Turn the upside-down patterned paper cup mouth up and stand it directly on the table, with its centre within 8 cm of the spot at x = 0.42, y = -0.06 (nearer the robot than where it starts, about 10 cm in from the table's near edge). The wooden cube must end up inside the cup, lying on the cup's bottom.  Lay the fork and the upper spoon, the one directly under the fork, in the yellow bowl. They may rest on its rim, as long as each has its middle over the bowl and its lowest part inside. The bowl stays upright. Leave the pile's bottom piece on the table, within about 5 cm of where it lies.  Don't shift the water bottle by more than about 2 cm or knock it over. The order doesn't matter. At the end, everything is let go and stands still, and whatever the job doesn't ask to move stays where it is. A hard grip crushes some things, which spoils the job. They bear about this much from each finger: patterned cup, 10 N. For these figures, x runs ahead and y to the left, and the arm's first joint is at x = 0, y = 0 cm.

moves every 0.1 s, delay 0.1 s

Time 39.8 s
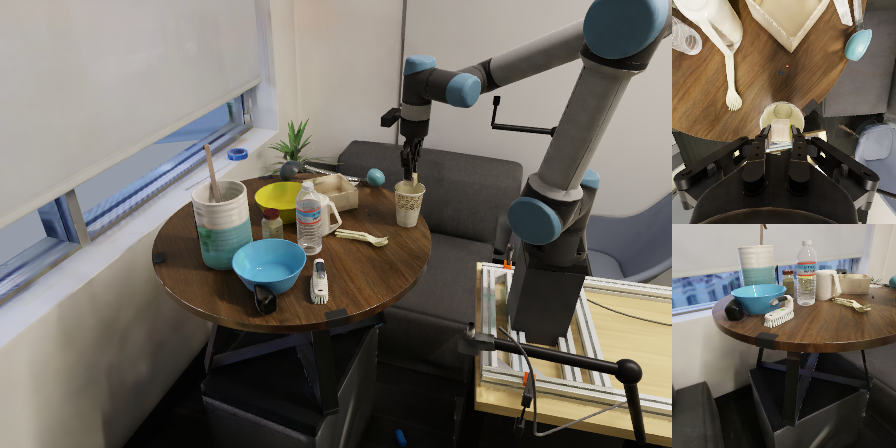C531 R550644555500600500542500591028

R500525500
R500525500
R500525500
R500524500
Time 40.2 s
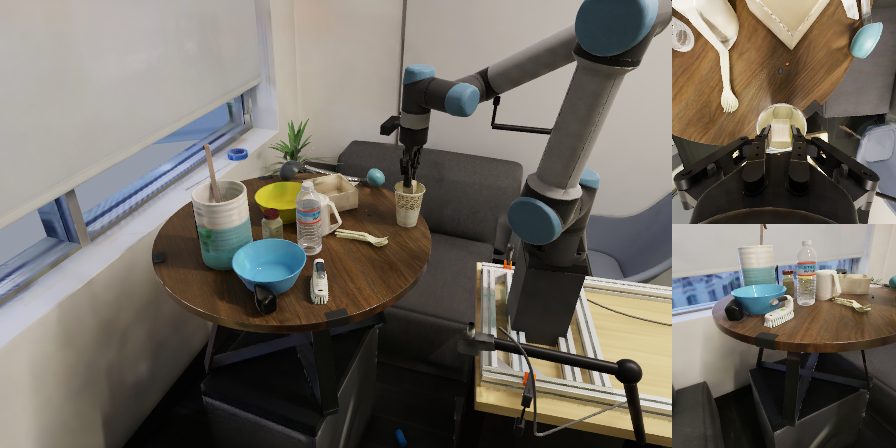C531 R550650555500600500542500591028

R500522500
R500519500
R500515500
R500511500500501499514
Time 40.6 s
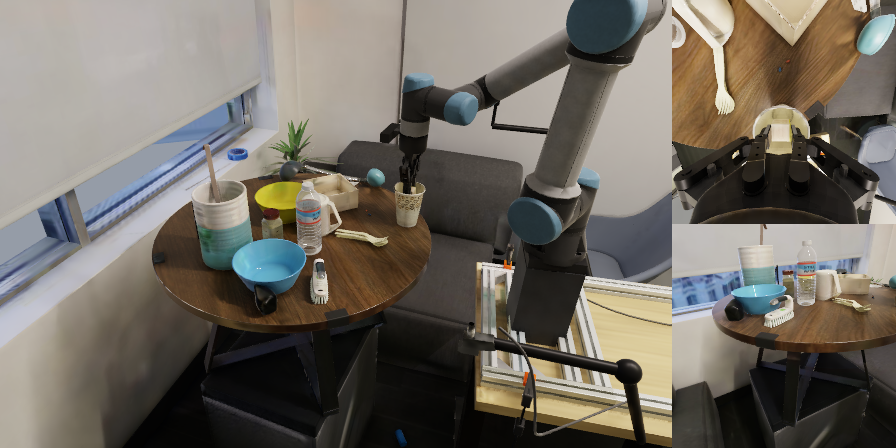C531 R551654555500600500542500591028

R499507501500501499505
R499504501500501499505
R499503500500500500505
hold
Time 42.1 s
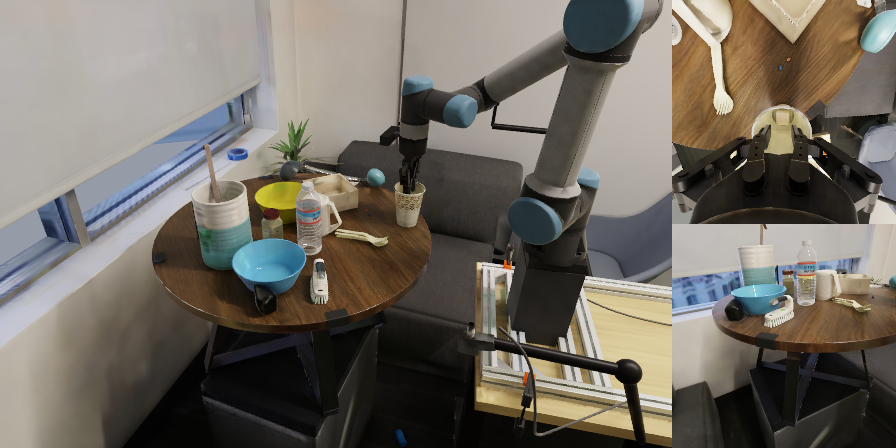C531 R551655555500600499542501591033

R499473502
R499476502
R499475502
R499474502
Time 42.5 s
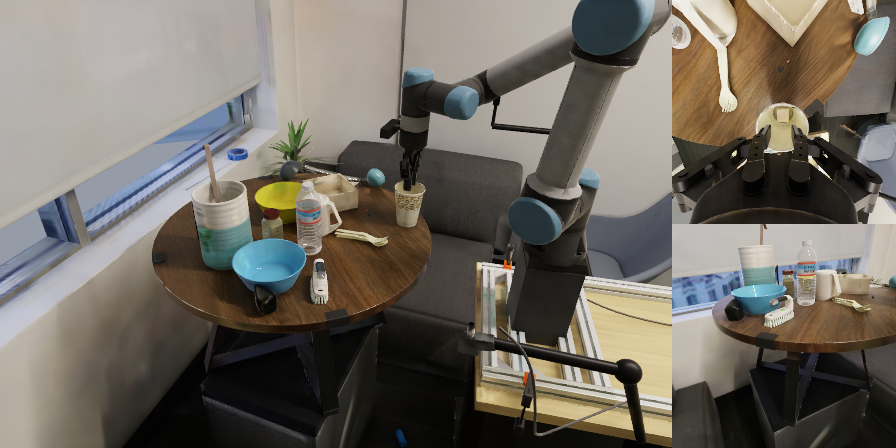C531 R551649555500600499542501591033

R499473502
R499476502
R499475502
R499474502
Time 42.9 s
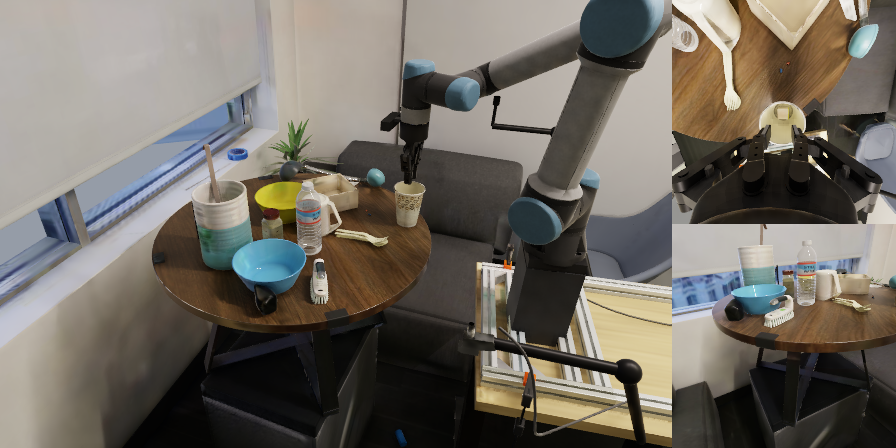C531 R551645555500600499542501591033

R499473502
R499476502
R499475502
R499475502
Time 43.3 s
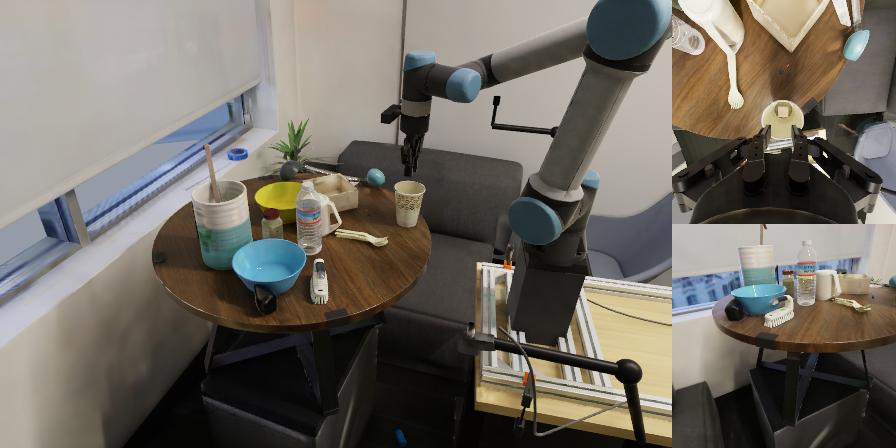C531 R551640555500600499542501591033

R499480502
R499485502
R499489502
R499492502
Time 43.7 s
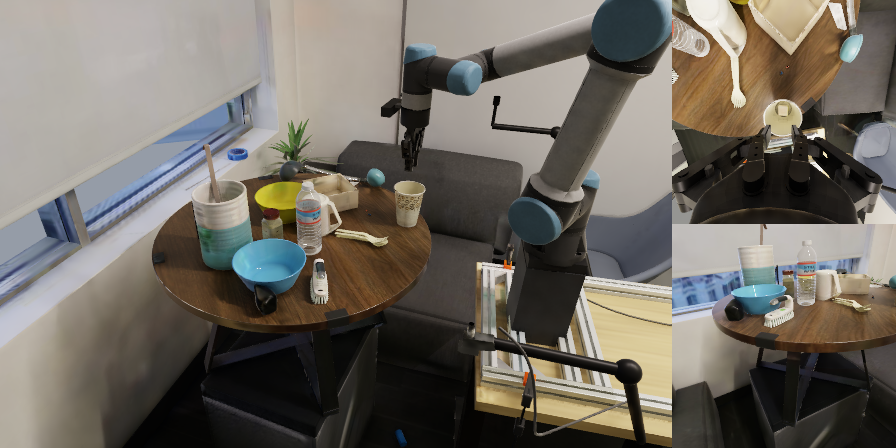C531 R551636555500600499542501591033

R499494502
R499495502
R499497501
hold
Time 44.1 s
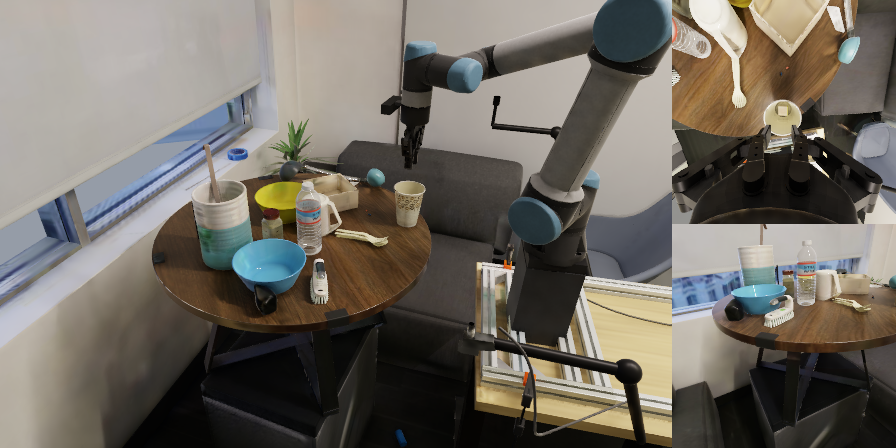C531 R550634555500600499543500591033

hold
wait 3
R492507498
R470524490
R441548476
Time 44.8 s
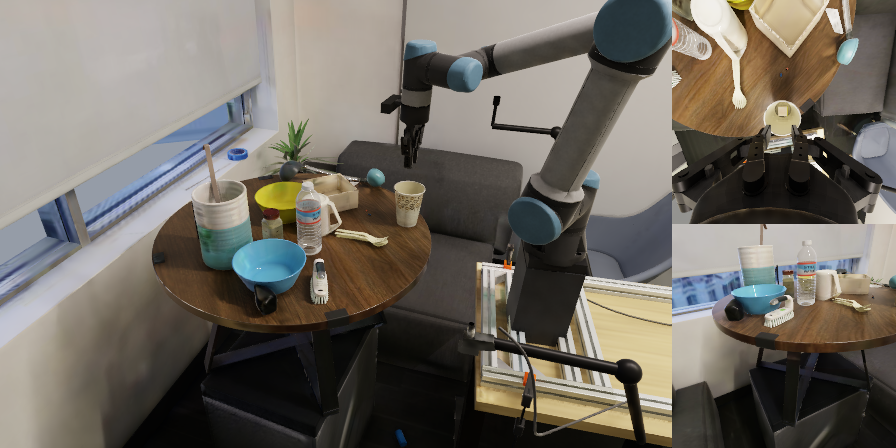C531 R549635555500600500543500590033

R415575456
R426566459
R421580443500501499500
R428583435
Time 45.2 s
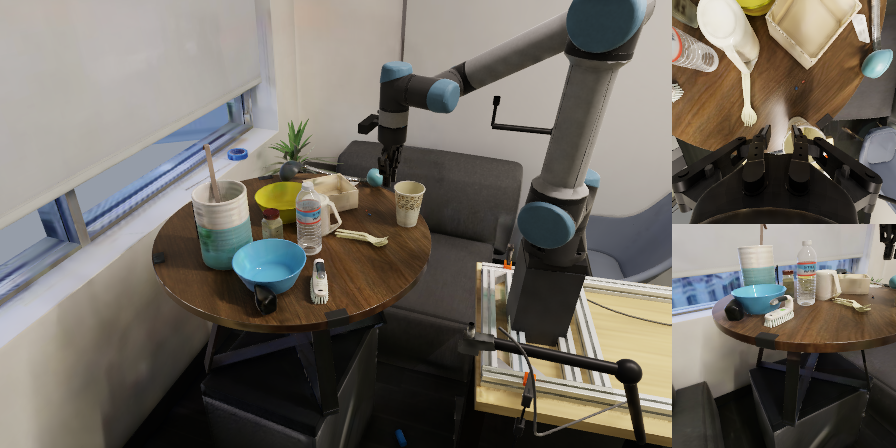C531 R531650547500600500543500590033

R446567446
R459557452
R475538468
R486524480
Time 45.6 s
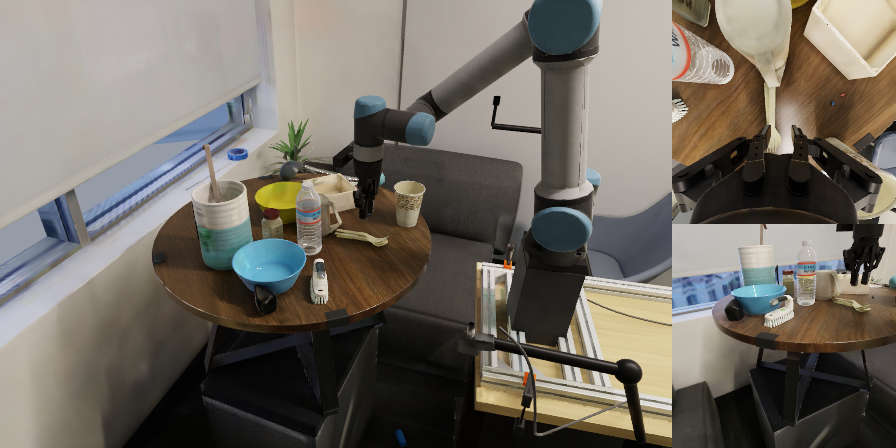C531 R519664535500600500544500590033

R492513489
R496507494
R498504497
R499503499
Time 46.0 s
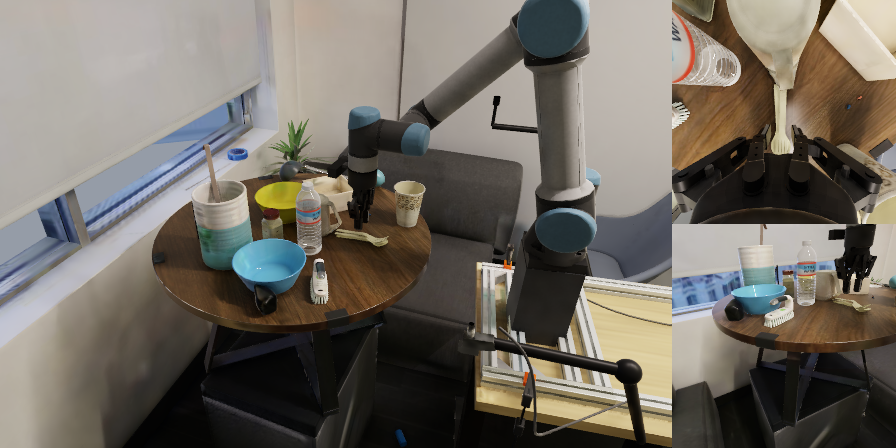C531 R516668531500600500544500590033

R500502499
hold
hold
hold
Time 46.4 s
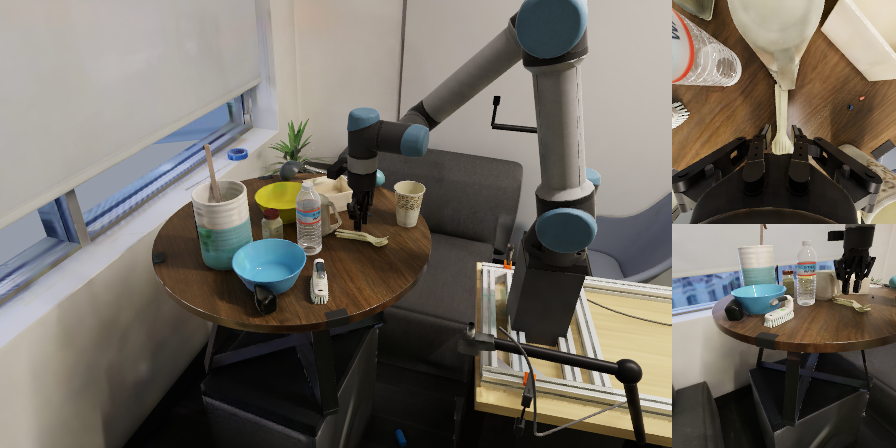C531 R516669531501600500544500590033

hold
R500503500500500500507
R501506500500500500507
R501508500500500500507
R501510500500500500507
R502509500
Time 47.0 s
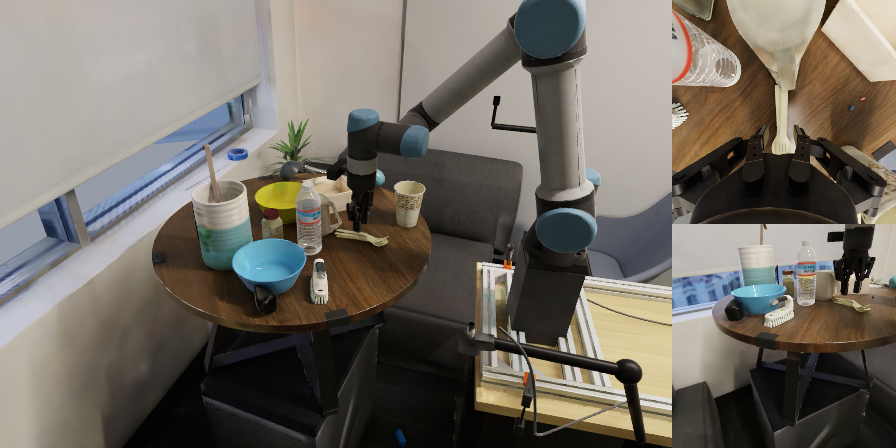C531 R516670531500600500544500590040

R502509500
R502508499
R502508499
R502508499
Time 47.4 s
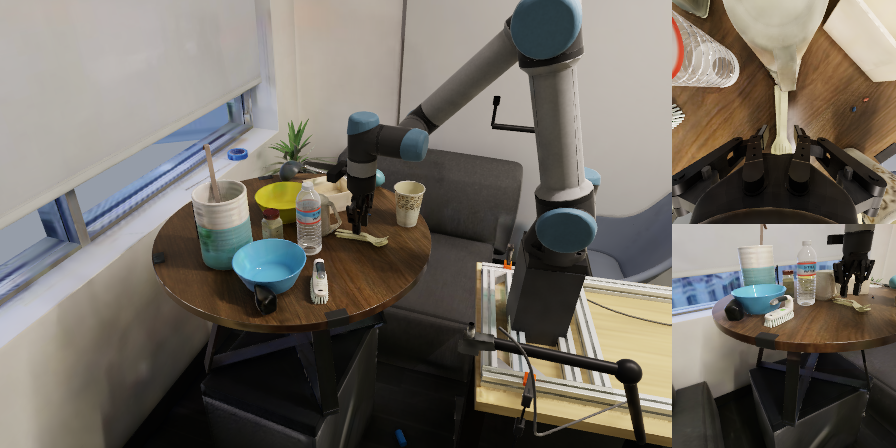C531 R516671531500600500544500590040

R503508499
R503508499
R503508499
R503506499
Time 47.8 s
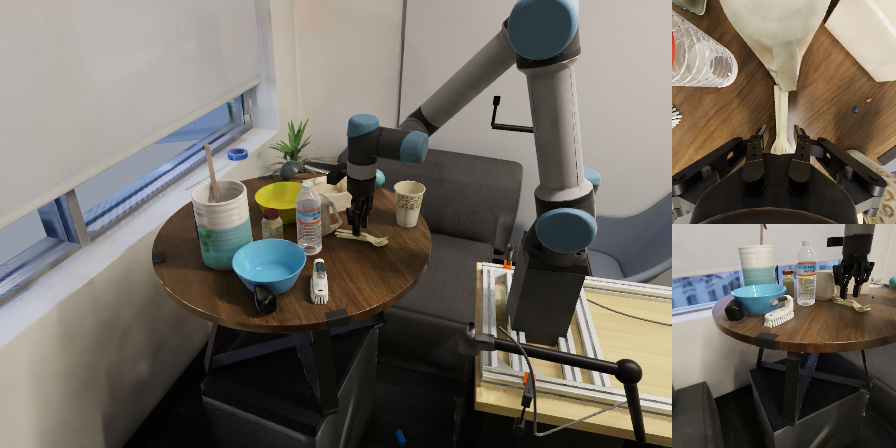C531 R516673531500600500544500590040

R502506499
R502505499
R502506499
R503506499
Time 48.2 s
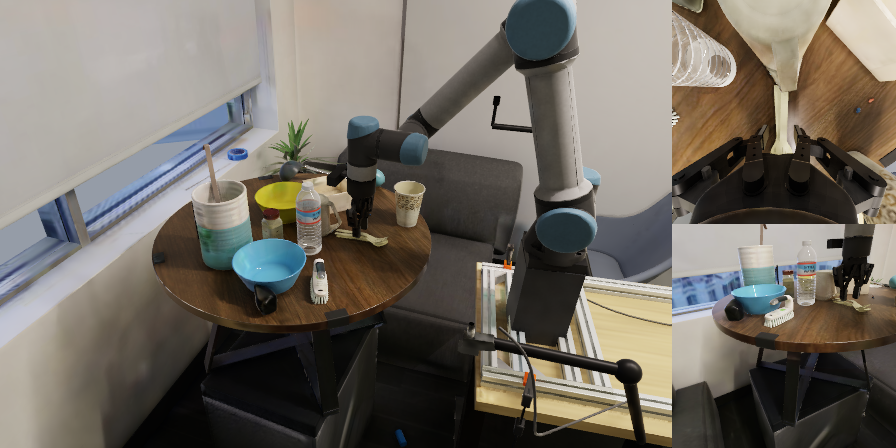C531 R516674531500600500544500590040

R503506499
R503506499
R503506499
R502506499
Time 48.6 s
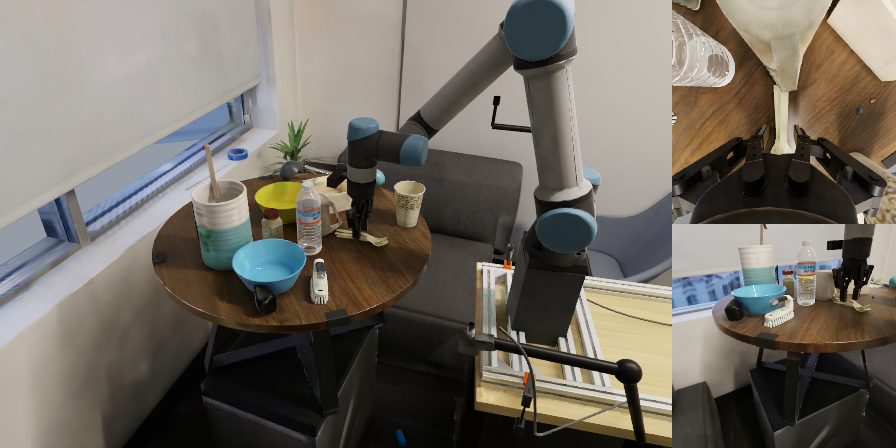C531 R516675531500600500544500590040

R502506499
R502505499
R503504499
R503503499
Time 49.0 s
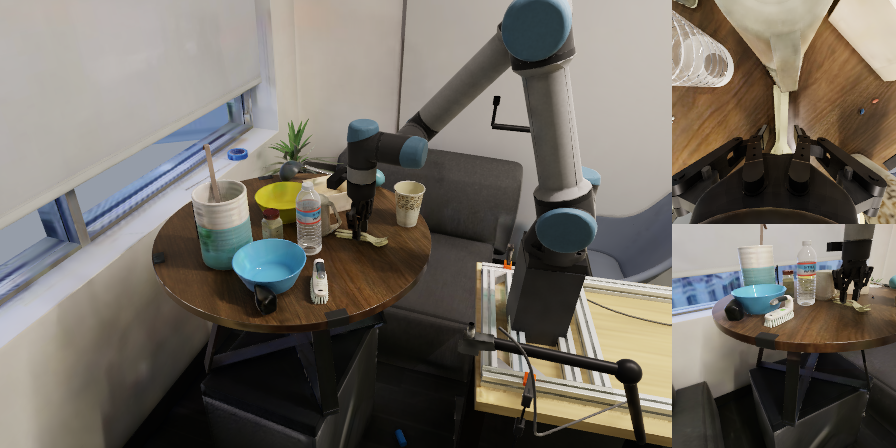C531 R516676531500600500544500590040

R503503499
R502502499
R502502500
hold
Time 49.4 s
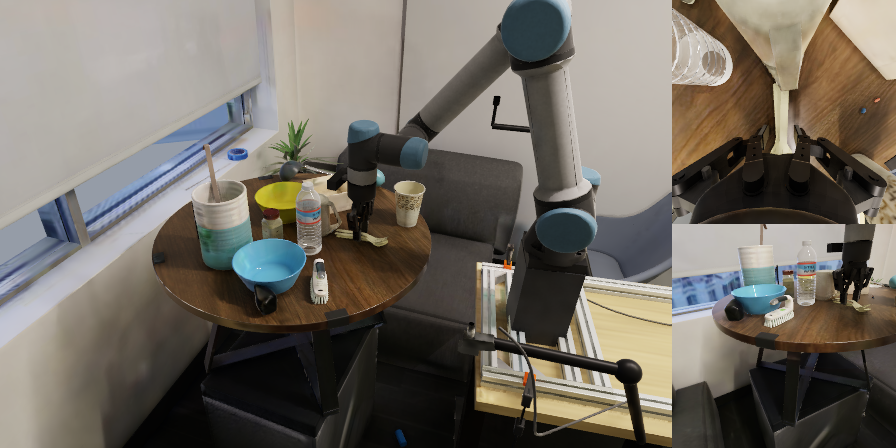C531 R516676531500600500544500590040

hold
hold
hold
hold
R499499500500499500460
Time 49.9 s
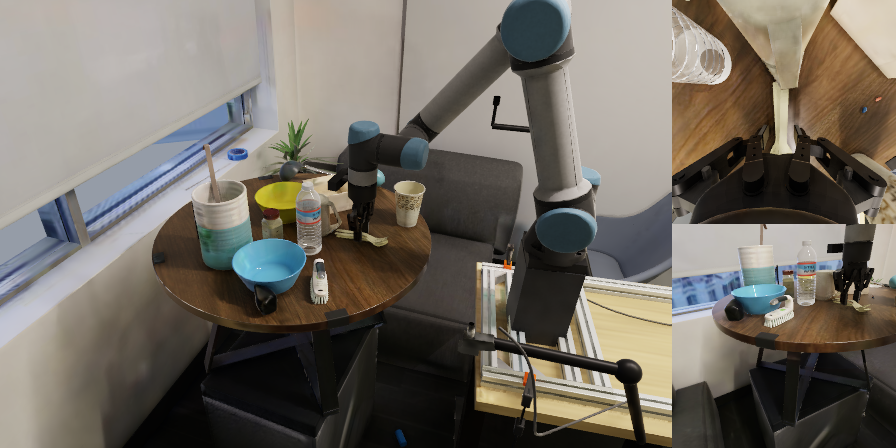C531 R517677531501600500544500590040

R499499500500499500460
R499499500500500500460
hold
R499499500500500501475
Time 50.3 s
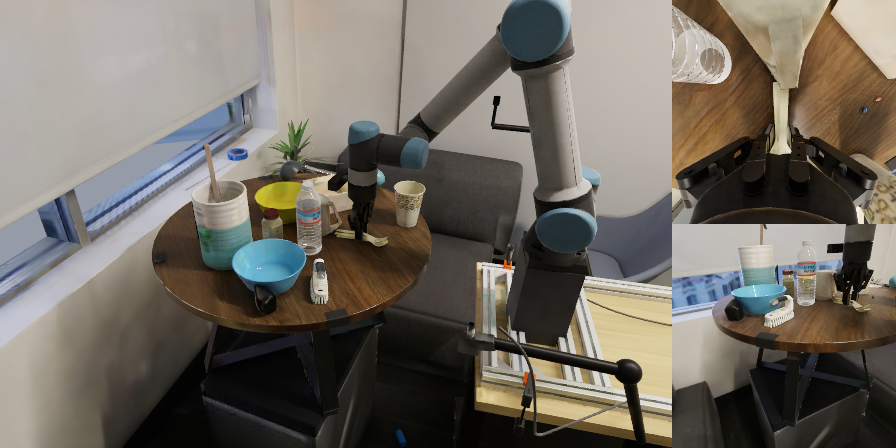C531 R517677531501600500543500590012

R499499500500500501488
R499499500500500501488
R500499500500500500488
hold
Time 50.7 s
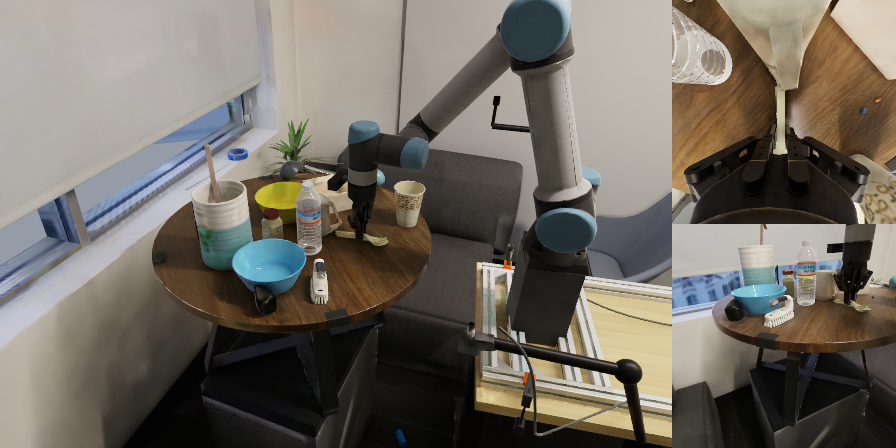C531 R516677531500600500543500590013

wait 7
R504497498
R508495495
R513492493
R516491491
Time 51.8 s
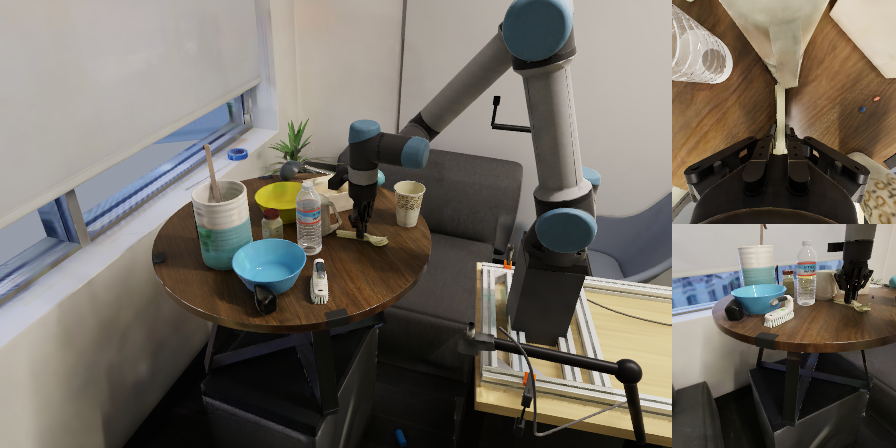C531 R518675531500600500543500590013

R515487492
R513484492
R511481494
R508484495
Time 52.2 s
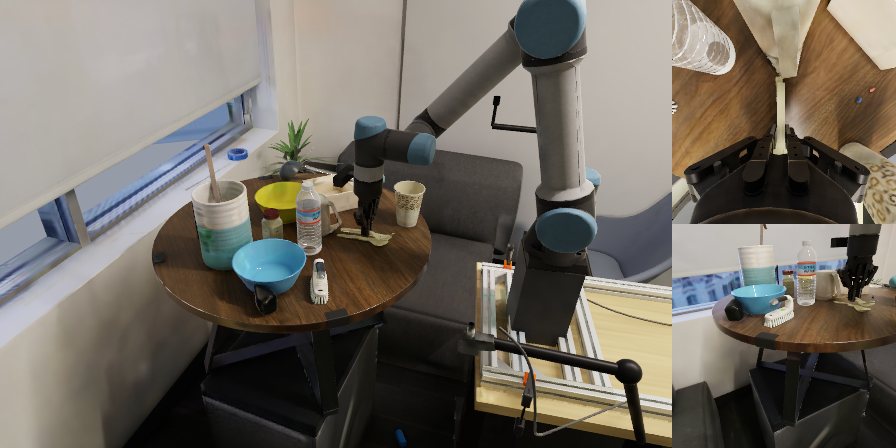C531 R521672529500600500543500590013

R506483496
R504482497
R503480497
R502481498
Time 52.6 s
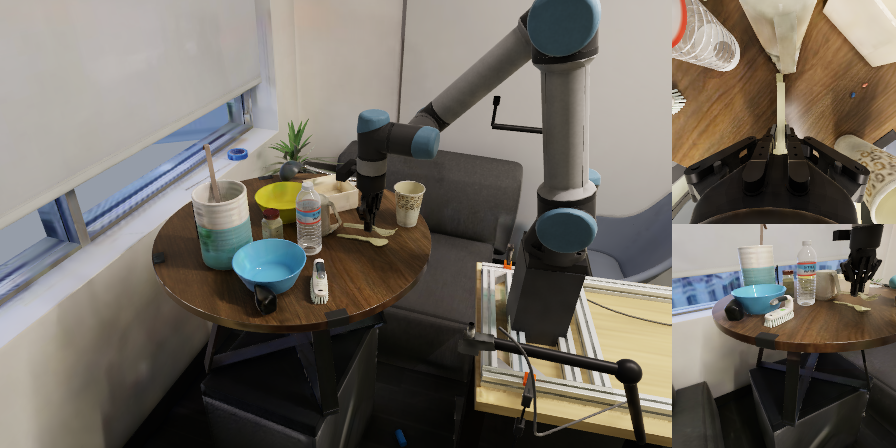C531 R522668528501600500543500590013

R500479499
R499478500
R498477500
R498478500
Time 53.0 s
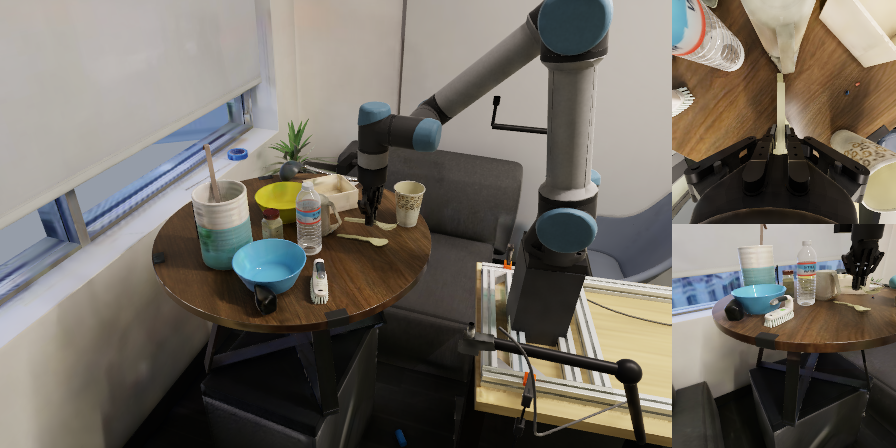C531 R523663528501600500543500590013

R498478500
R497477501
R497476501
R497478501
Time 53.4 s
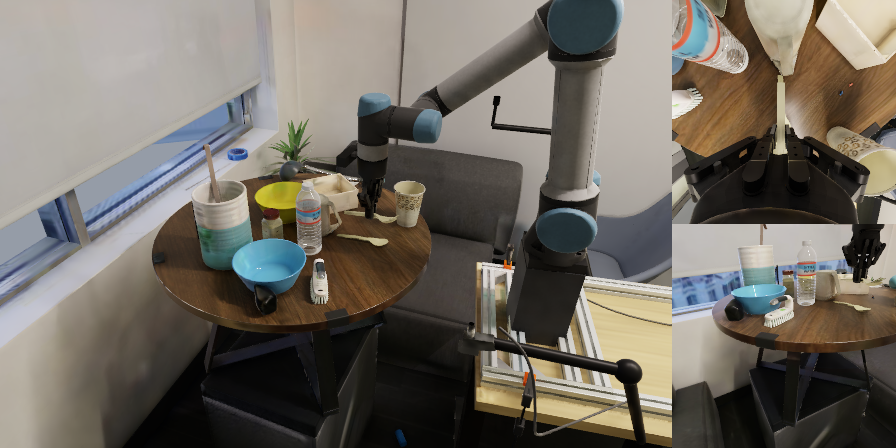C531 R522658528501600500543500590013

R497478501
R497478501
R497483501
R498488500
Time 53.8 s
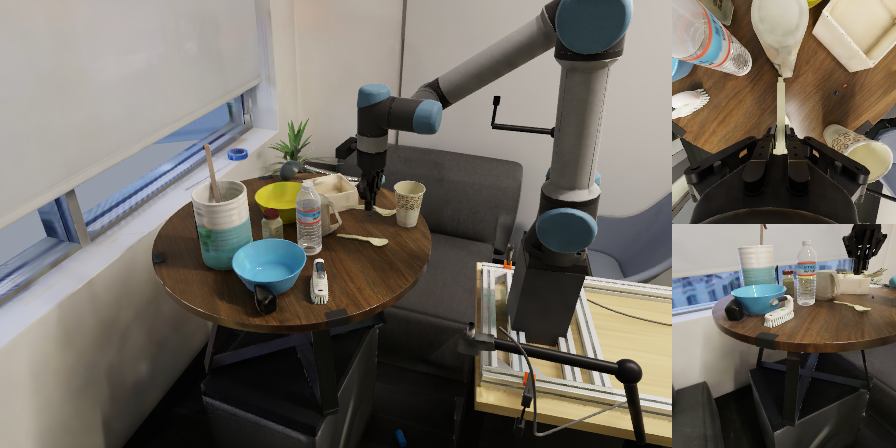C531 R522653528501600500543500590013

R498492500
R499496500
R499498500
hold
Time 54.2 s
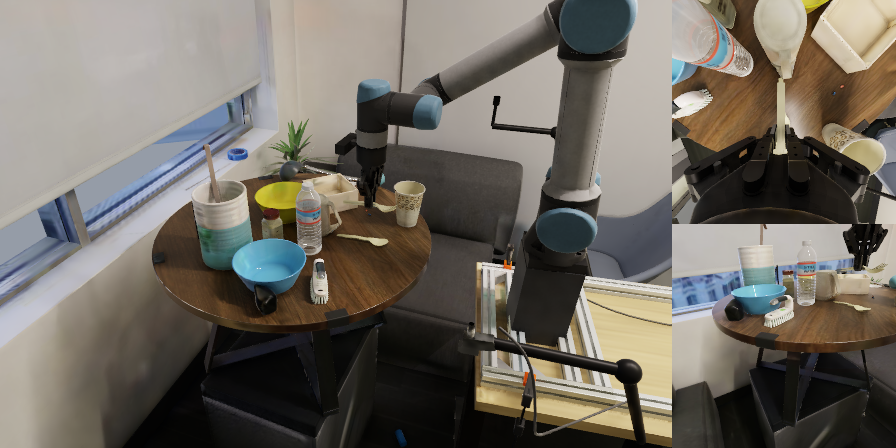C531 R522651528501600500543500590013

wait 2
R494498502
R482495509500502500490
R463491520500504500490
R442488532500507500490
R422486545500509500490
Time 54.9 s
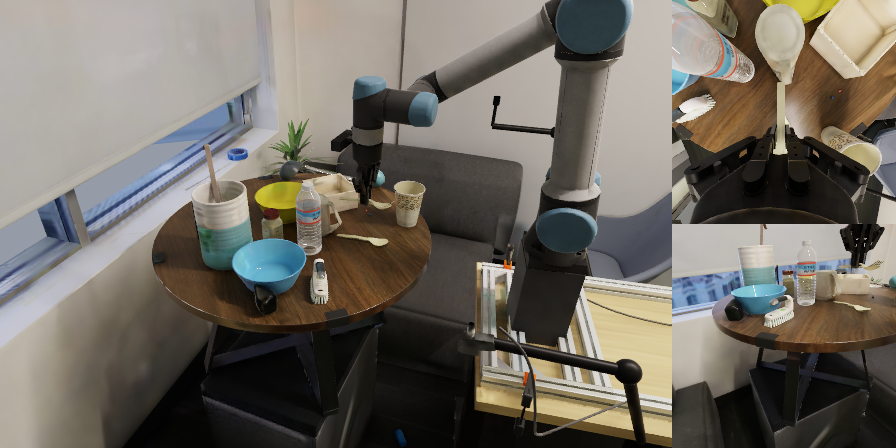C531 R516648531500600500545500589013

R406486556500511500490
R396488563500513500490
R393492568500513499490
R395497568500514499490
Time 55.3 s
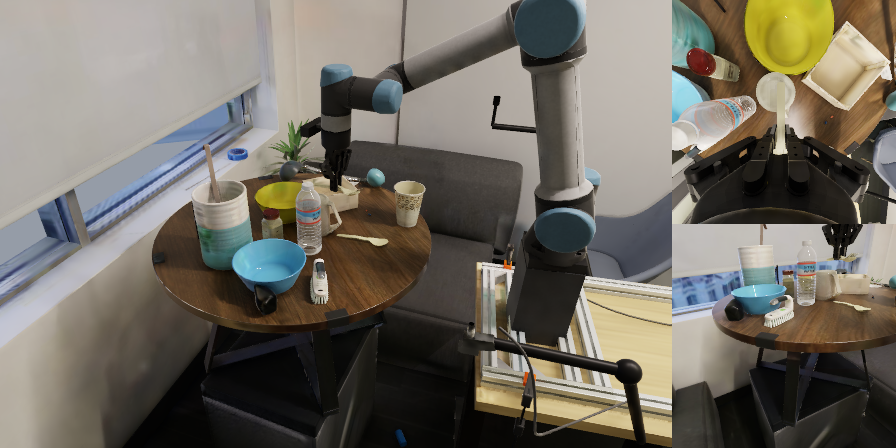C531 R496644543499600500552500586013

R403502566500513499490
R415507559499512499490
R431509550499510499490
R450510538499508499490
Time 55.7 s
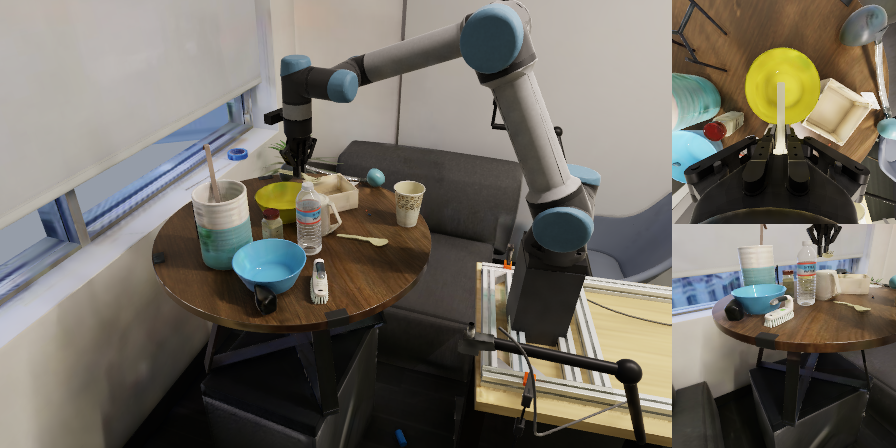C531 R470643560500600500561500579013

R469509525500505500490
R483508515500503500490
R492507508
R497506504
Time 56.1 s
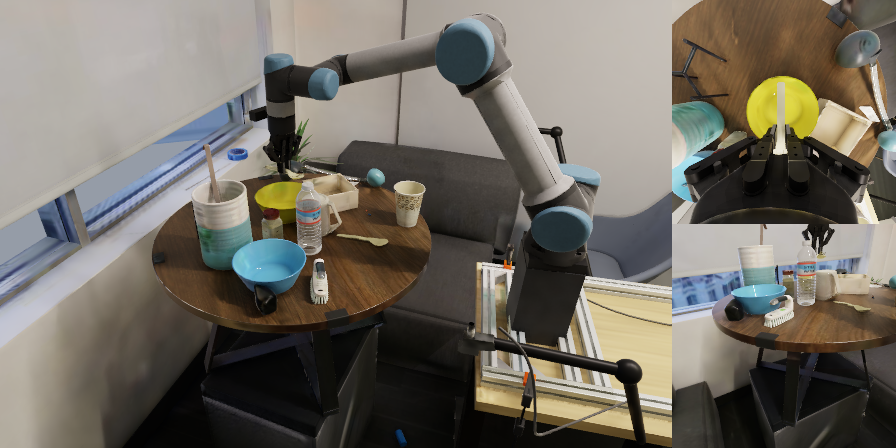C531 R462644565500600500564500577013

R499506502
R500505502
R500505501
R500504501
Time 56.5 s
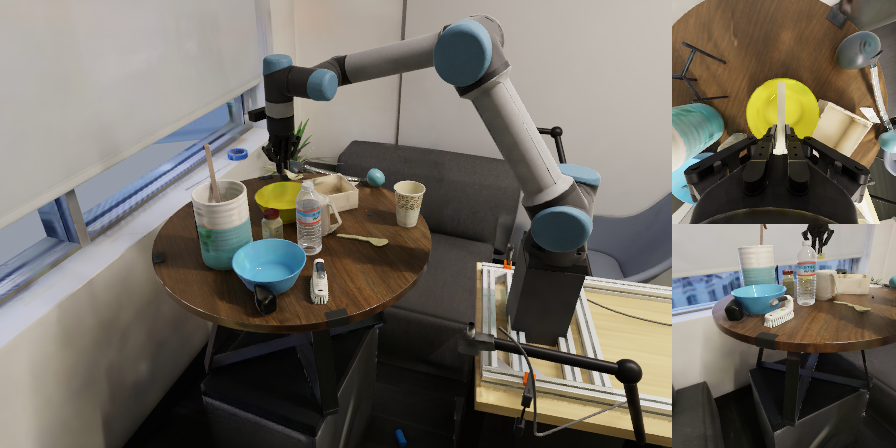C531 R462645566500600500565500576013

R500502501
hold
hold
hold
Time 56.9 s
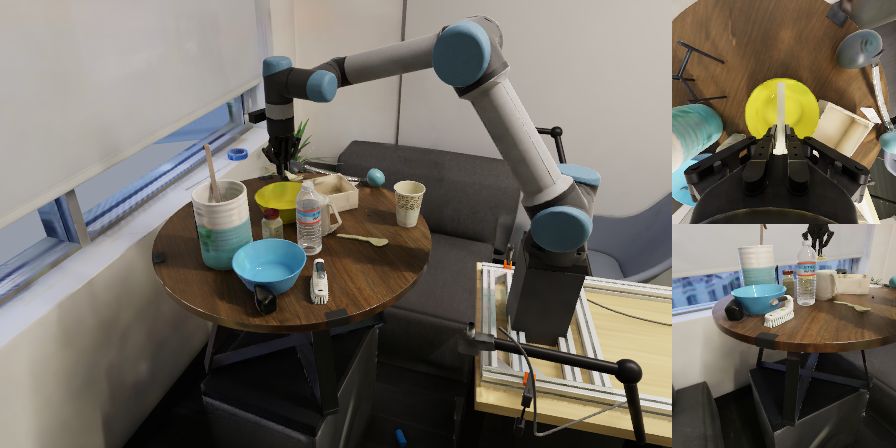C531 R462646566500600500565500576013

hold
R499504501503500503490
R497510502506500507490
R496515503509500511490
R496518503511500513490
R495519503512500515490
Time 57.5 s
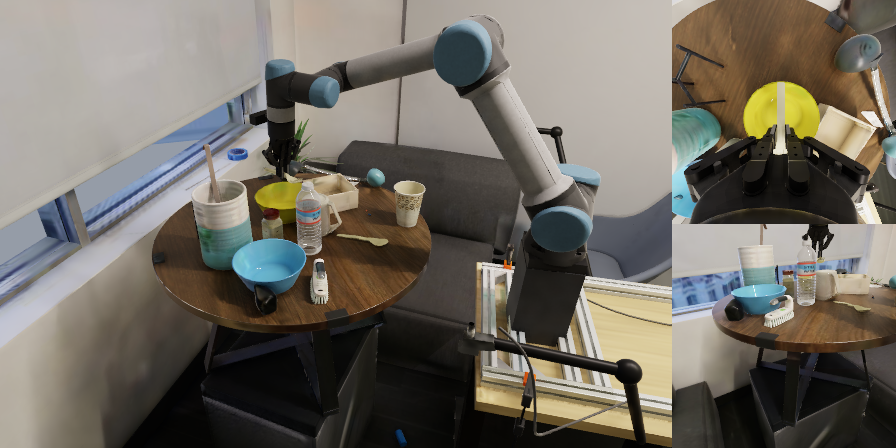C531 R461648567495600504565500576013

R496519503513500515490
R496519502513500516490
R496519502513500516490
R497519501513500516490
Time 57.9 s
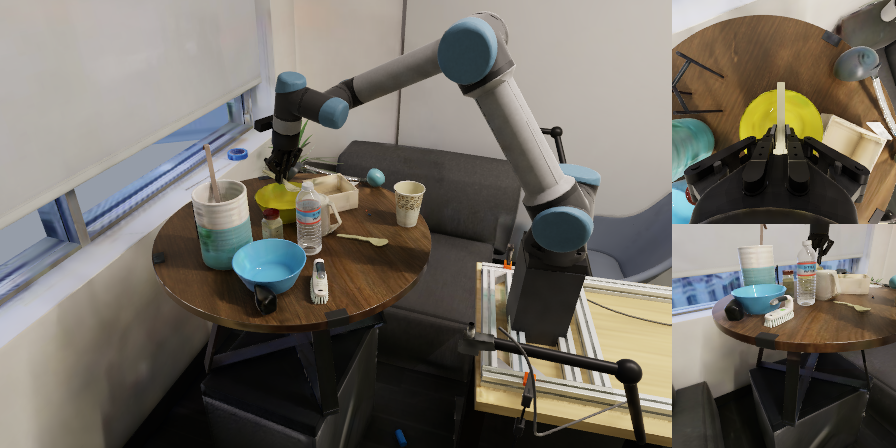C531 R460654569483597515565500576013

R497519501513500516490
R498519500513500515490
R499521500513500515490
R500523499510500512490
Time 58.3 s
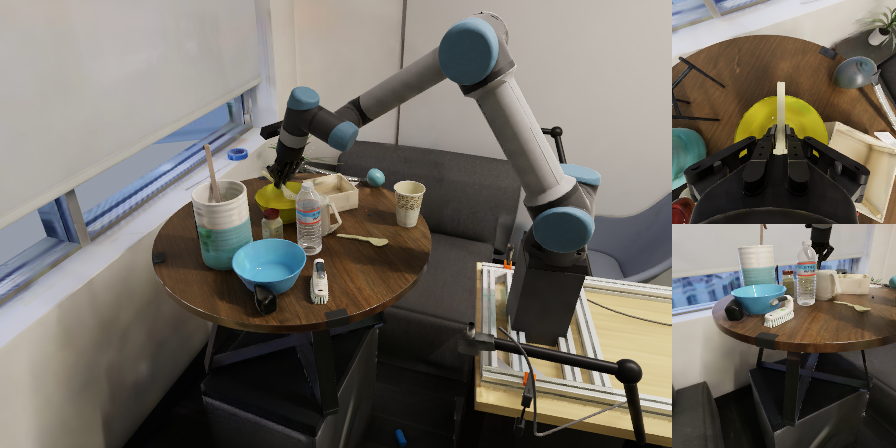C531 R458659570469591527565500576013

R501524498507500508490
R502524498504500505490
R502524497502500502490
R502521497
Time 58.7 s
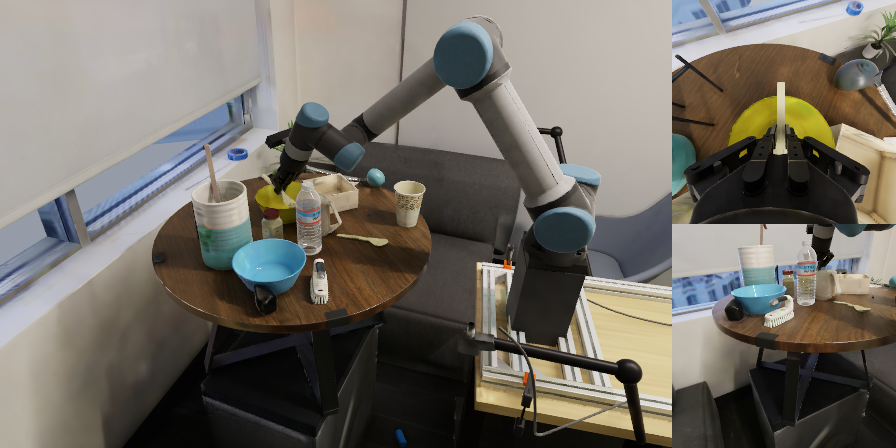C531 R458663570463587532565500576013

R502517497
R502513497500499500524
R502509497500499499524
R502506497500499499524
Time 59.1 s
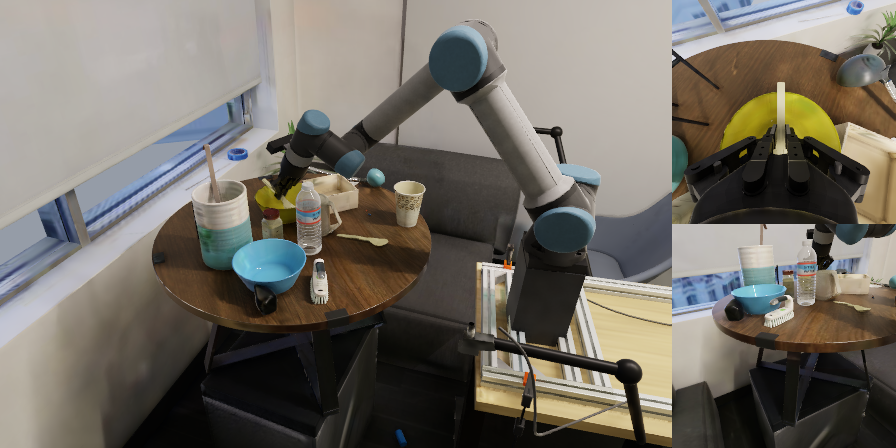C531 R458667570462586533565500576013

R502505498500500499524
R502504498500500499513
R502503498
R501502498
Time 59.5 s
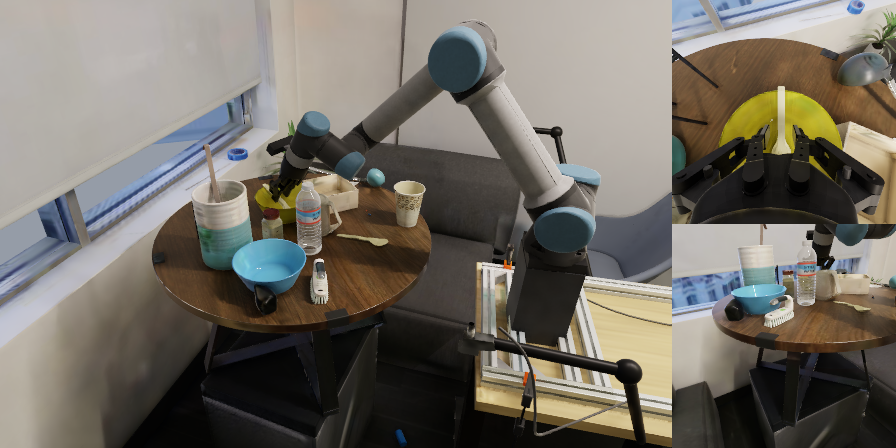C531 R458668570462587533565500576036

R501501498
hold
hold
hold
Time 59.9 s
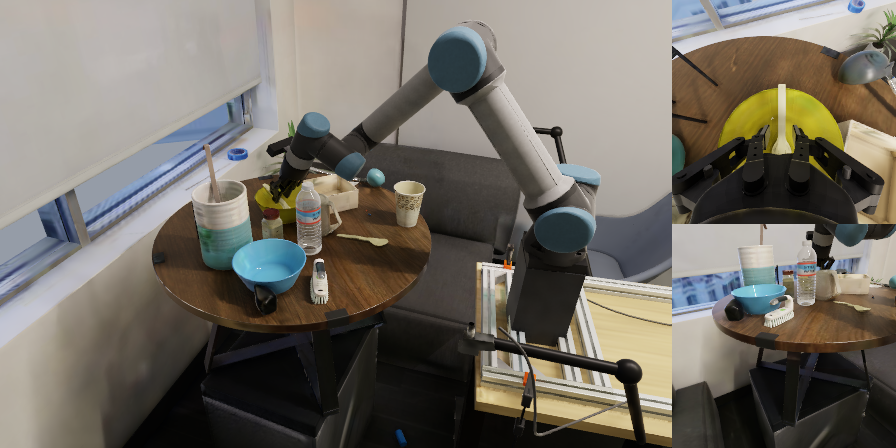C531 R458668569463587532565500576036

hold
R500493501
R500487501
R499483501
R499478501
R498474501
R498471502
